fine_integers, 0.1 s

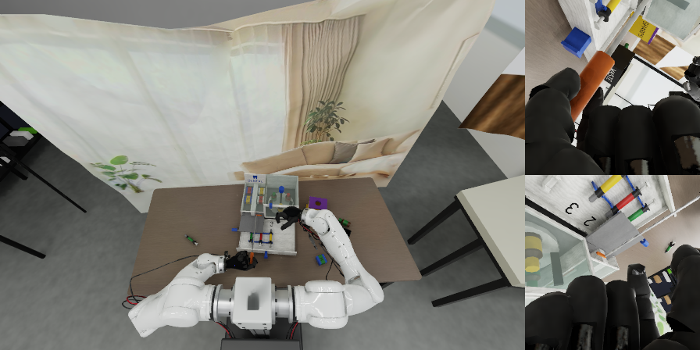R 406 -109 224, -47 66 -59, -88 -37 29, 33, tips -28 -131 197, -5 -166 186, -18 -126 102, 0 -129 94, 5 -127 81. L 264 46 98, 32 -51 -80, 5 -83 55, 17, tips -17 147 188, -7 163 184, -16 121 101, -5 122 92, 9 124 83. Camera -127 -53 1317, 62 3 -78, 1 -100 -3
40570,-10893,22415,-20464,15773,12642,3253,-2777,-13146,19718,-489,-16589,18637,-1842,-12564,10229,-38,-12902,9353,522,-12660,8116,26399,4581,9753,25389,1881,3956,1694,-1660,14734,18813,-696,16304,18361,-1607,12140,10056,-532,12200,9154,924,12422,8313

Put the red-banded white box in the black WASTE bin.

41403,-10898,21416,-23396,14605,9282,3931,-2974,-12890,19788,-623,-16803,18781,-1846,-12565,10226,-38,-12902,9353,521,-12660,8115,26402,4573,9747,25394,1879,3952,0,-1665,14726,18820,-700,16315,18367,-1607,12140,10056,-535,12201,9151,924,12421,8313
